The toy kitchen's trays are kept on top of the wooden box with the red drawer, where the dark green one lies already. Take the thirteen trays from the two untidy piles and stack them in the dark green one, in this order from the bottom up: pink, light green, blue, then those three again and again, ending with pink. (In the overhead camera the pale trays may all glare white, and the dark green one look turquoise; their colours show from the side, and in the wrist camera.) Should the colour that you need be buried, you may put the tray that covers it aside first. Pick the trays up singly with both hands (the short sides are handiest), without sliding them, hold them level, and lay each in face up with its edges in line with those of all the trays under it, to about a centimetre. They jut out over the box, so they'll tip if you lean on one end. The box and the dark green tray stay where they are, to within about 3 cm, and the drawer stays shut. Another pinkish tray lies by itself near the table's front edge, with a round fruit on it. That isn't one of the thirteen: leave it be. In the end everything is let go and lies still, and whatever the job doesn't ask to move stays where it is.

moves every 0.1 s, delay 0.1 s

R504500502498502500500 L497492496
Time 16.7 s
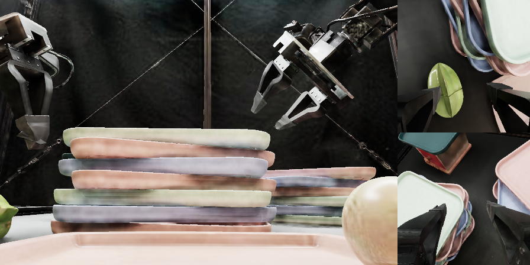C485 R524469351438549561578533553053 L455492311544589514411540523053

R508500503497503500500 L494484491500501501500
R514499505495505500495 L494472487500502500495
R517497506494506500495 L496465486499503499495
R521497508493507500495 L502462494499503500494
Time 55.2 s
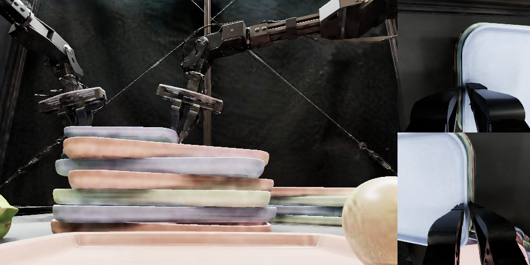C485 R485468391473594521595529492005 L431468400529595510404529504005

R500496501
R500497501
R500497501
R500497501
R500497501
R500497501
R500498500
R500497500
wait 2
R500498501
hold
R500498500
R501500500 L500500501
R501501501501501499497 L501500502501501499496
R501507501502501499497 L502505501
R501512501502501498497 L502509501502502499496
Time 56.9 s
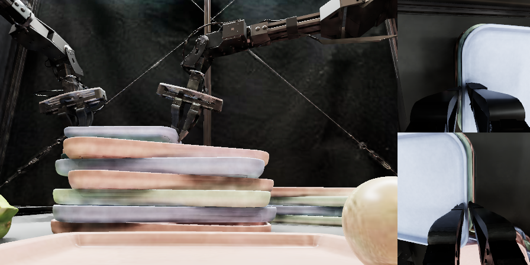C485 R485467392472593523595530492004 L431468401529595511404529505005

R502515500 L501512499
R502516498501501498497 L501514497
R501514498 L501511496
R502511497 L501507495
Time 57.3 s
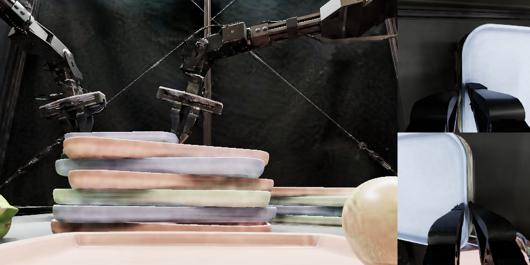C485 R485470393473593525595530491004 L431471402530595513405529506005

R502507497499500499514 L501505495498500500514
R502506498499500499510 L501505495498500500510
R503504497499499498514 L501503495498500499514
R503505496499499497508 L501500496499500499507
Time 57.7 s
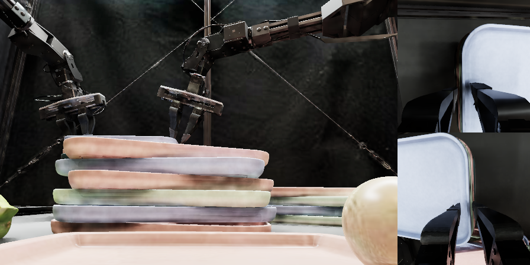C485 R485469394472592527594532490015 L431472402530595512405529507015

R504498494499498497509 L498493497499500500508
R504489494499498498505 L496485499500500500505
R512487493 L502474500
R521488492 L508466502
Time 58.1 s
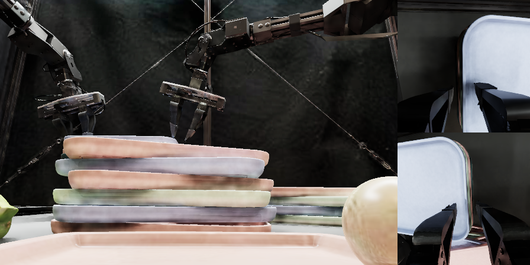C485 R486465394473592527594531489025 L431471400529595509404529507024

R533497491499498497500 L523466501
R541508490499499496500 L537469499
R548516489498499496500 L552473497502501499500
R553519488498498496500 L559479496
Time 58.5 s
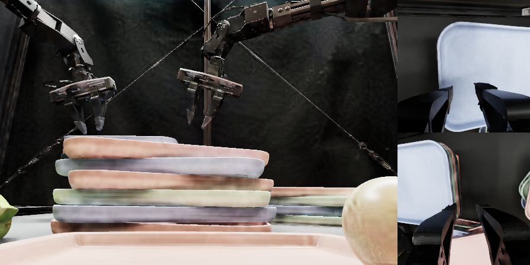C485 R497458392472592528594533489025 L439461399529595510404529505024

R558523487498498496500 L564484496
R560526486498498496500 L566487496
R563530486498498496500 L568491496502502499500
R565532486498499496500 L569494496503502499500
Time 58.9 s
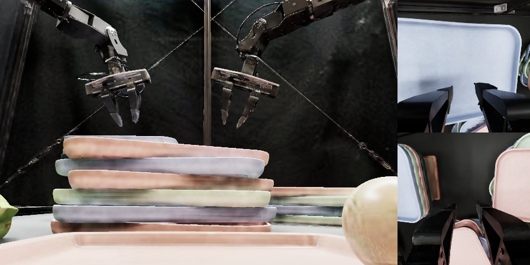C485 R517460389471591528594533489025 L461458397529595510404528506024

R565535485497499496500 L568498496
R565536485497499496500 L568501496
R565539485497499495500 L567507495
R564541486496499495500 L566511495
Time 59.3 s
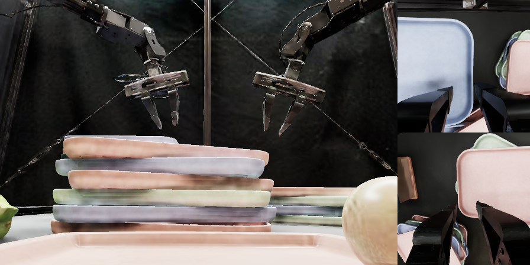C485 R540464386470591530593534488025 L485460395528595510404528507024

R562543486496499495500 L562519495
R560543486496499495500 L560523495
R555544485495499495500 L554528497
R551544486495500496500 L549531497
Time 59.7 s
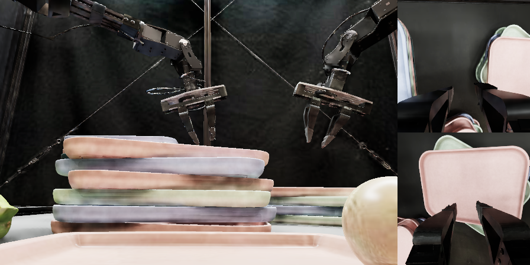C485 R561472384470590531593534489025 L506471392527596510404527508024

R545545486494500496500 L542532498
R540544486494500496500 L537531498502500498500
R531541487494499496500 L528525499502500498500
R524540488493499496500 L522520500502500497500
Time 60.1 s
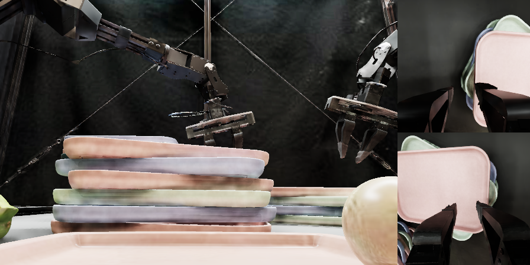C485 R576480382471590532593534488025 L519487391526596510404526508024

R514532489493499496500 L515505501502500497500
R507526489493499497500 L509494503502500497500
R503522489493499497500 L506486502502500497500
R503520489493498496500 L505486502502500497500
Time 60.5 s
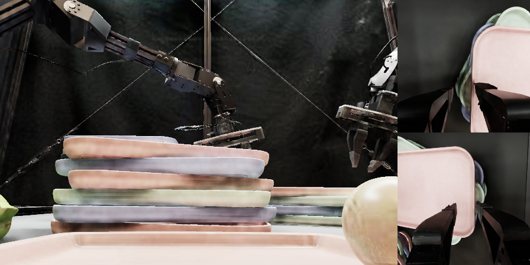C485 R580484382471590533593534487025 L522494391526596510404525508024

R503520489493498496500 L505486502502500497500
R503520489493498496500 L505486502502500497500
R502516491495499497500 L504487501502500497500
R501510494497499498500 L503488501
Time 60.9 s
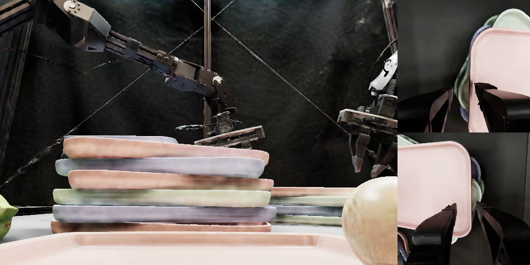C485 R580487380473592529594532487025 L523493391527596510404526508024

R499505497 L502489500
R499502498 L501492500
L500495501
hold
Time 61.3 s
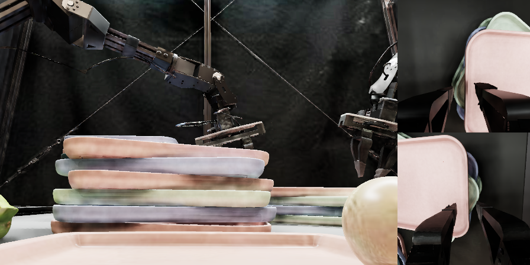C485 R581489379474593527594531487025 L523491391529595511404528509024

hold
hold
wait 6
R499506500 L501508500
R498512500 L502515500
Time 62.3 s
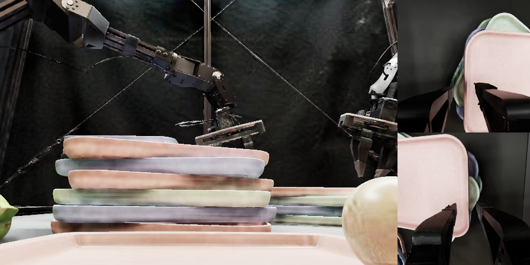C485 R581489379474593527594531487025 L524490391529595512404528509024

R496515500 L503521500
R496515501 L502528498
R497513500 L501531497
R498511500 L500529497
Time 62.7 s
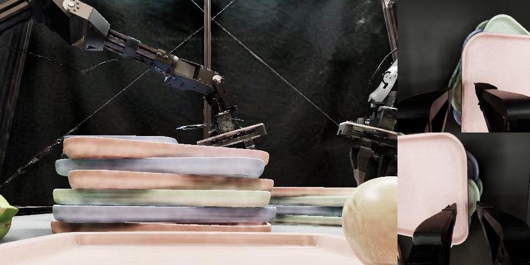C485 R580494379474593527594530487025 L525493392531594513405530509024

R498508500500500501493 L500526496498500503494
R498506500500500500493 L499523496499501503494
R499503500500500500489 L499519496499501502488
R499501500500500500492 L500515496499501502491
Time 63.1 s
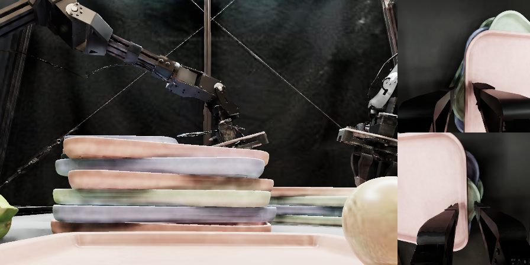C485 R579496379474593527594531487017 L525497392531594513405530508018

L499514496499500502495
L499514496
L499513496
L498514496
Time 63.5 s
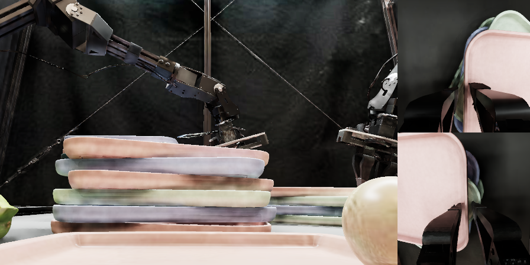C485 R579497379474593527594530487012 L526497392531594513405530508011

R500500500500500500489 L498513497499501502489
R500500500500500500489 L498512497499501502489
L497512497499500503500
L497512496498500503500
